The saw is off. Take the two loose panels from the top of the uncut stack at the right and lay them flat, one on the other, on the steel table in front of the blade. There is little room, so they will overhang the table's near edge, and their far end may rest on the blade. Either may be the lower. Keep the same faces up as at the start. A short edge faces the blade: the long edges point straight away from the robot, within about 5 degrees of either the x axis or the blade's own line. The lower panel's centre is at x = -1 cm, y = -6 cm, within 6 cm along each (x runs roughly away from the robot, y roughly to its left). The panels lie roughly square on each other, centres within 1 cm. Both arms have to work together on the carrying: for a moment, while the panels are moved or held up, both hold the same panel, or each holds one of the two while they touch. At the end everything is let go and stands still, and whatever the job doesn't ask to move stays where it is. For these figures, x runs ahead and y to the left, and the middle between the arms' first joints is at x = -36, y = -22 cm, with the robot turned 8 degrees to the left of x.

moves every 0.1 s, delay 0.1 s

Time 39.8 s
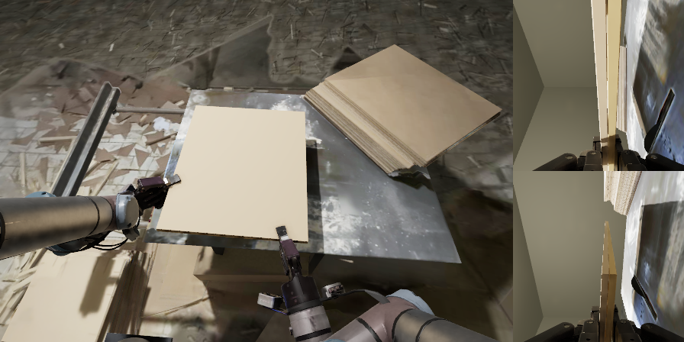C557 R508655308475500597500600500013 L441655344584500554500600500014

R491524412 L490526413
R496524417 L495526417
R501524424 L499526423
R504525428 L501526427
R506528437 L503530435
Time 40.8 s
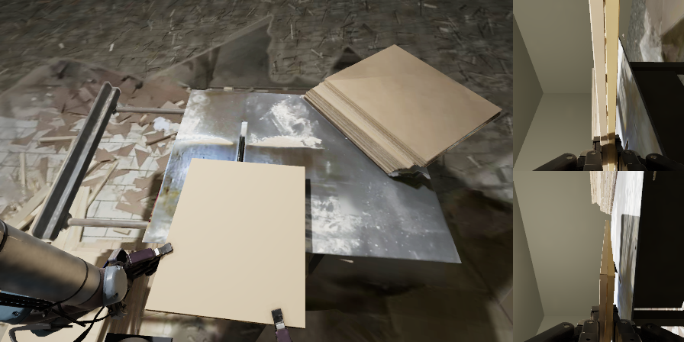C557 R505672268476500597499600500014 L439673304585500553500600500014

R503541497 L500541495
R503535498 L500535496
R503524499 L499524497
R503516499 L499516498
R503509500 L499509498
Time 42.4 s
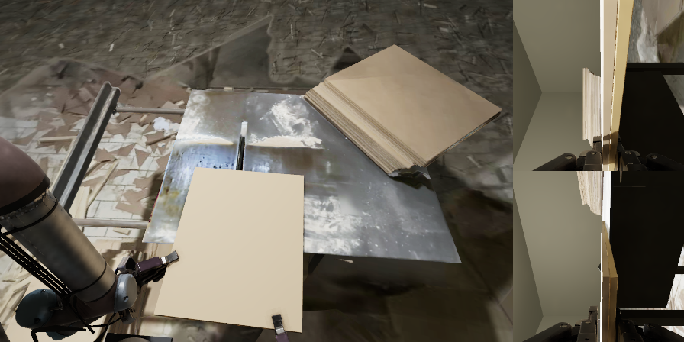C557 R506685266476500597499600500024 L439685303585500553500600500023

R501504489500496499522 L489505498499496500522
R500503479500492499512 L479504500499492500514
R501502470500489499500 L471503501499489500500
R501502464500486500500 L464503502499486499500
R501502460500485500500 L460503502499485499500
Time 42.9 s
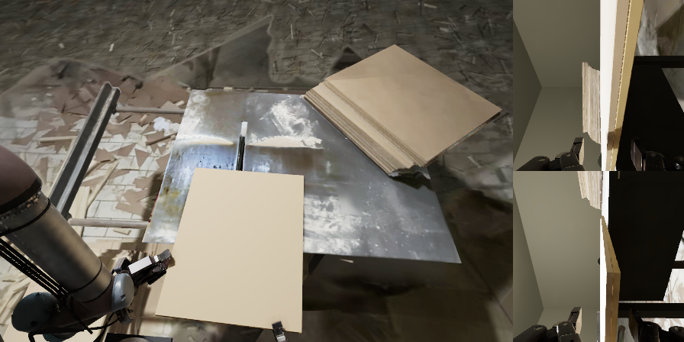C557 R505686262470500596499600500053 L435686304582500558499600501053

R501502463500486500500 L464503502499486499500
R502501467500488499500 L468503501498487499500
R502501477500492499500 L478503499498491499500
R502501486500495499500 L486502498498494499500
R502501492 L493502498499497500500
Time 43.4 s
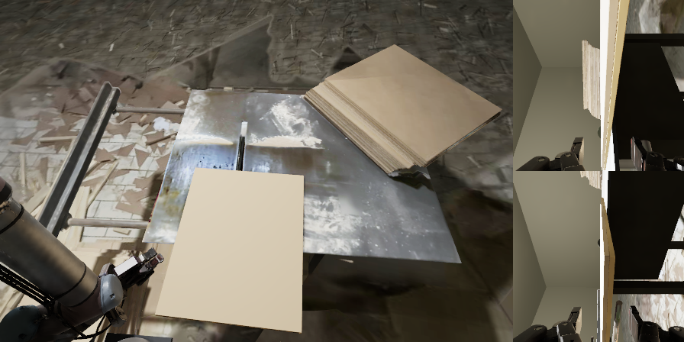C557 R505686252458500591499600500053 L424687305573500568500600501053

R502501497 L497501498
R502501499 L499501498
R502501500 L500501497
R502501500 L500501497
L501501498
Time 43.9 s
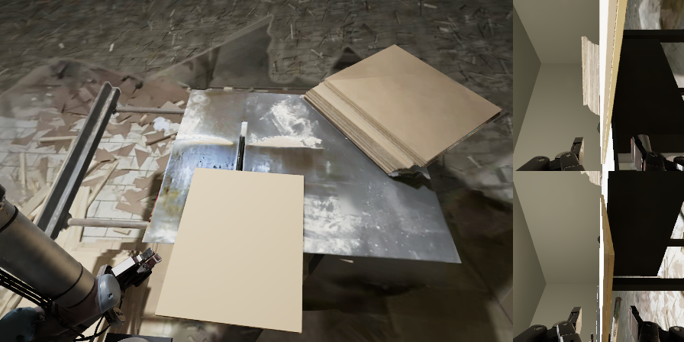C557 R505686250457500590500600500053 L423687305572500569499600500053

L501501498
L501501499
hold
hold
hold
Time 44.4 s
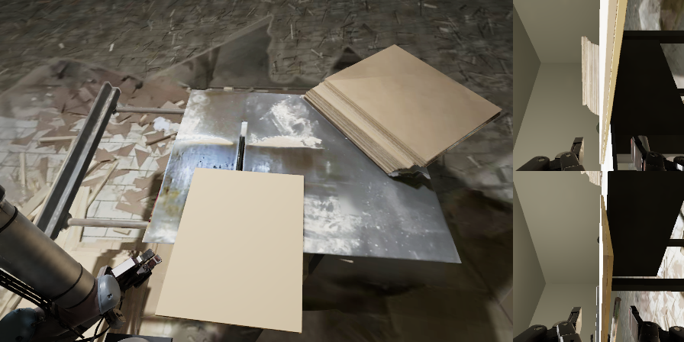C557 R505686250456500590500600500053 L423687305572500570500600500053

hold
hold
hold
hold
hold
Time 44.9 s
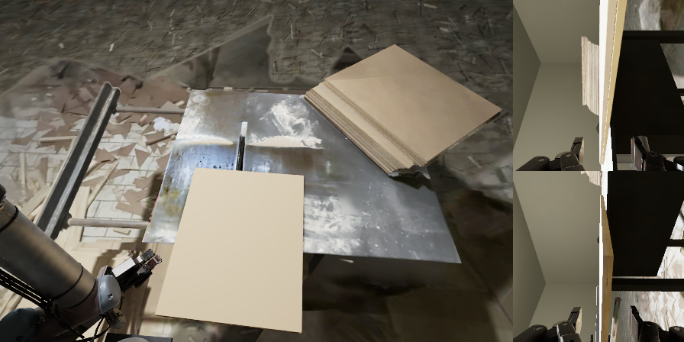C557 R505686250456500590500600500053 L423687305572500569500600500053

hold
hold
hold
hold
hold
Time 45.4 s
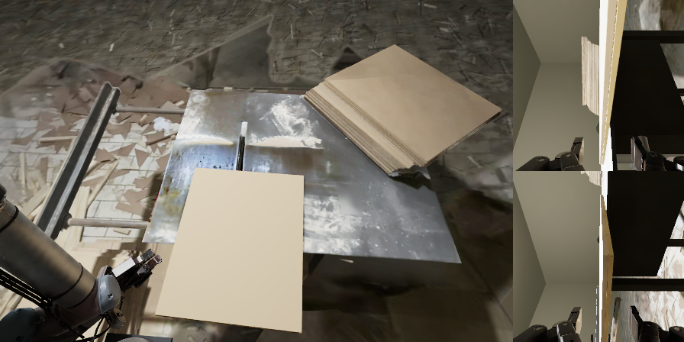C557 R505686250456500590500600500053 L423687305572500569500600500053

hold
hold
hold
hold
hold
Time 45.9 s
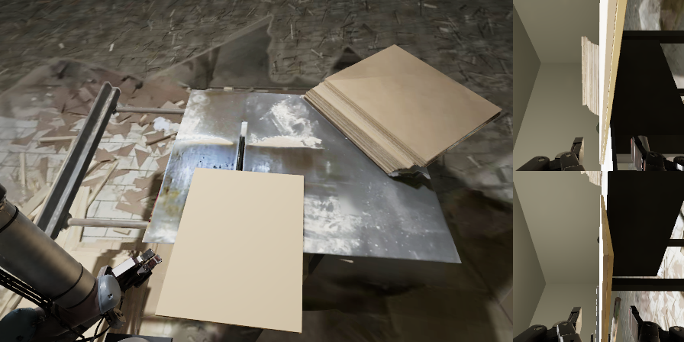C557 R505686250456500590500600500053 L423687305572500569500600500053

done
